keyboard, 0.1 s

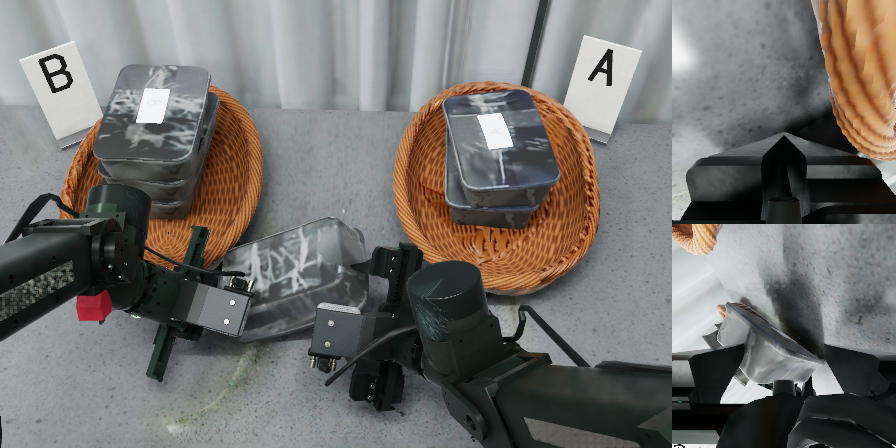R 0 631 407, -55 50 67, -18 71 -68, 84. L -155 687 432, 50 83 24, 28 -42 86, 0. Camera 699, -2 77 64, 100 3 0

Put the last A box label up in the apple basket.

R> a1 r2 w1 i3 q2 l2
